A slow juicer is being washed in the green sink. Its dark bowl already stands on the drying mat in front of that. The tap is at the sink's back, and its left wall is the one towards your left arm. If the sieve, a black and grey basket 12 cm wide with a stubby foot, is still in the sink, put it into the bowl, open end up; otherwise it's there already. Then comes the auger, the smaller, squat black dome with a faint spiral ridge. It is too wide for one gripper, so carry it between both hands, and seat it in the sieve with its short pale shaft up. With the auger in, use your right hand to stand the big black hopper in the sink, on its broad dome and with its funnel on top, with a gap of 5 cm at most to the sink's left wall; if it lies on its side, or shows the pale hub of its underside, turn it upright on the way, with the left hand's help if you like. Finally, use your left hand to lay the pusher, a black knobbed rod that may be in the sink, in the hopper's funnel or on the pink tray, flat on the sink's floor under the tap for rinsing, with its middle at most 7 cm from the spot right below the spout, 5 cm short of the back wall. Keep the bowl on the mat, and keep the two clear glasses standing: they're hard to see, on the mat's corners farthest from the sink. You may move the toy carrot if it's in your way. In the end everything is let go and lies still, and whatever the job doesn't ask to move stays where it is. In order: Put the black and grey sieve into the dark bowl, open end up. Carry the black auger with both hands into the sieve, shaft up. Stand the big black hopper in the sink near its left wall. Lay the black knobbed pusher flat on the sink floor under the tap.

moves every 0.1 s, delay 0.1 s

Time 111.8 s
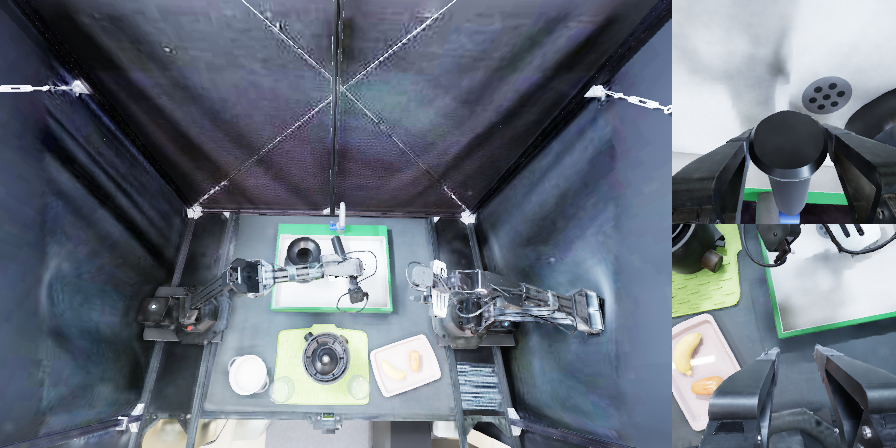C564 R564721304447584512525501597026 L512772334491596528404500471050

L496530496503501504490
L495527496501501504490
L495526497500500504490
L494526497500500504490
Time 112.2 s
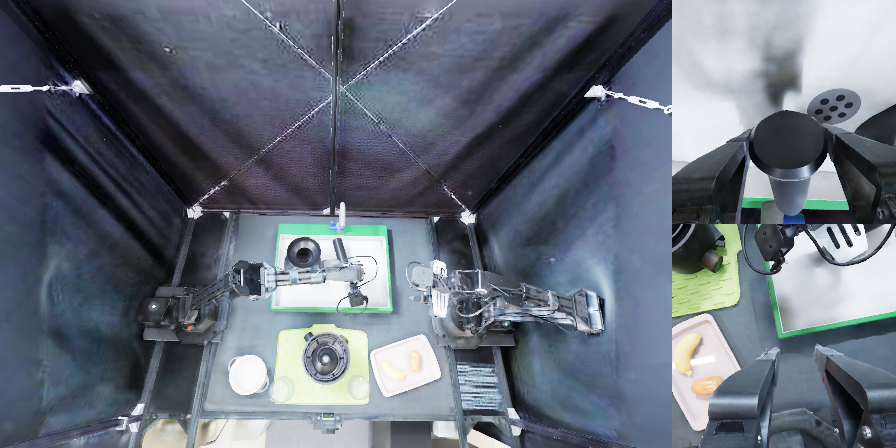C564 R564721304447584512525501597026 L512777333491595531404500472050

L495522497500499503490
L495519497500499503490
L494518497500500504490
L494517497500500504490
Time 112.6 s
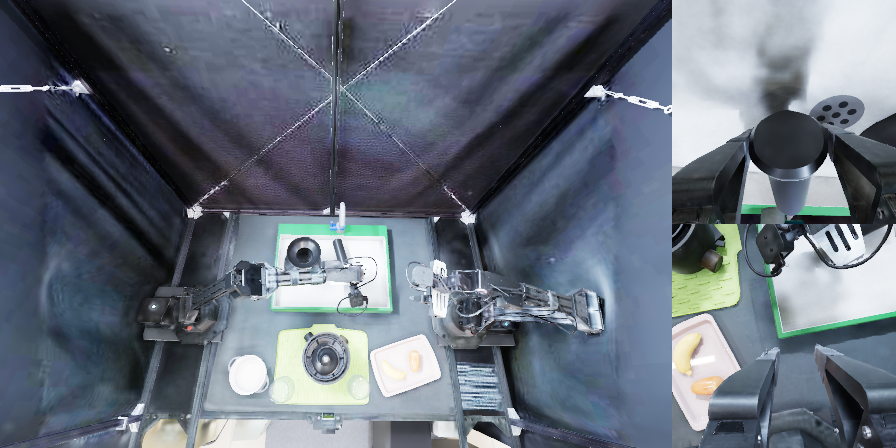C564 R564721304447584512525501597026 L512778333491595531404500472050

L494517497500500504490
L495516497500500503490
L495513498
L497508497
L499503499
